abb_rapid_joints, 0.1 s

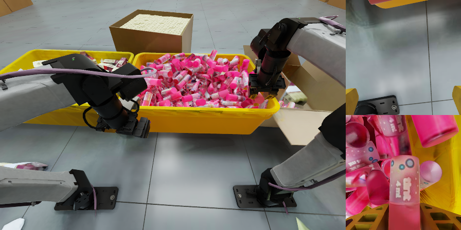R joints 5 94 93 -85 14 20, 301 -322 204, 10 -23 -97, -27 -94 19, 28. L joints -47 73 71 -80 -6 -37, 162 158 183, 16 -3 -99, -18 -98 0, 94. Camera -87 13 566, 64 -1 -77, -1 -100 0
T_ROB_R: MoveAbsJ [5.1,93.6,93.3,-85.3,13.8,19.8], vmax, fine, tool0;
T_ROB_R: g_MoveTo 27.8;
T_ROB_L: MoveAbsJ [-47.3,73.1,70.9,-80.2,-5.6,-36.6], vmax, fine, tool0;
T_ROB_L: g_MoveTo 93.9;

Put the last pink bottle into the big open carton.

T_ROB_R: MoveAbsJ [5.7,95.6,112.2,-91.1,13.0,20.1], vmax, fine, tool0;
T_ROB_R: g_MoveTo 21.1;
T_ROB_L: g_MoveTo 94.2;
